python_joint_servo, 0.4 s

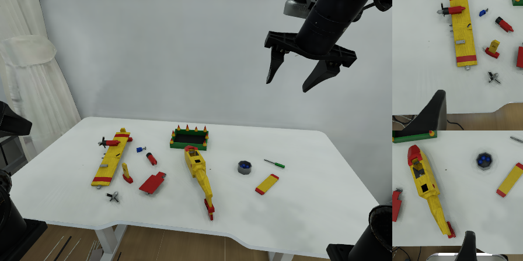R joints 26 64 -58 -4 63 35, 238 -196 385, 42 15 -90, -7 -98 -20, 67. L joints 0 -1 -31 1 75 0, 81 304 343, 75 -3 -66, -4 -100 0, 100. Camera -175 -57 511, 85 9 -52, 11 -99 0
right.servo_j([0.461, 1.108, -1.004, -0.077, 1.093, 0.608])
right.gripper.move(0.067)
left.servo_j([-0.001, -0.017, -0.532, 0.011, 1.311, 0.007])
left.gripper.move(0.100)

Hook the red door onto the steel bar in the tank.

right.servo_j([0.543, 1.334, -1.130, -0.115, 1.050, 0.755])
right.gripper.move(0.065)
